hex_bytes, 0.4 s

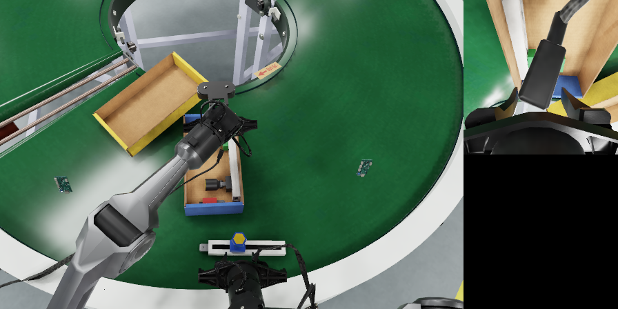R 58 766 179, -1 77 63, 100 0 1, 51. L 10 752 484, 0 87 50, -100 4 -7, 58. Camera 850, 5 88 48, 100 -5 0

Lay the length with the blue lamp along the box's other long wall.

80A8168AE7F28177ED6498599EC7567628046FEA47
